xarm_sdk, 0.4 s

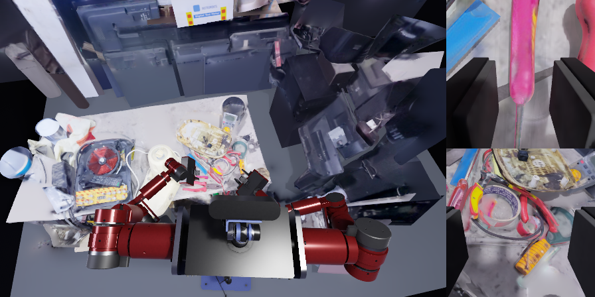R 364 -41 209, 71 47 -53, 69 -60 39, 51. L 421 208 44, 12 -37 -92, -99 0 -13, 25. Camera -85 47 1392, 46 1 -89, 3 -100 1
right.set_servo_cartesian([364.2, -40.8, 208.8, 143.3, -48.7, 78.4])
right.set_gripper_position(554)
left.set_servo_cartesian([421.2, 208.2, 43.8, -171.8, -21.7, -93.1])
left.set_gripper_position(273)

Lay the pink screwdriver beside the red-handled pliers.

right.set_servo_cartesian([364.1, -41.0, 208.6, 143.3, -48.8, 78.3])
right.set_gripper_position(542)
left.set_servo_cartesian([422.6, 208.3, 60.6, -171.3, -21.6, -93.3])
left.set_gripper_position(656)
